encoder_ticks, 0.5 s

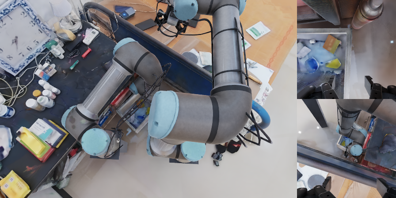R joints 87 -83 86 -90 -83 11, 536 -83 1000, -4 13 -99, 25 96 12, 88. L joints 52 -19 108 -179 -99 94, 453 -14 347, -10 -11 -99, 75 -66 0, 62. Camera -32 -13 1698, 30 1 -95, 5 -100 1
3034,1101,3031,1021,1108,2173,88,2642,1834,3281,12,924,3117,62

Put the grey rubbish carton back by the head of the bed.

3034,1101,3031,1021,1108,2173,88,2644,1841,3279,6,924,3114,61
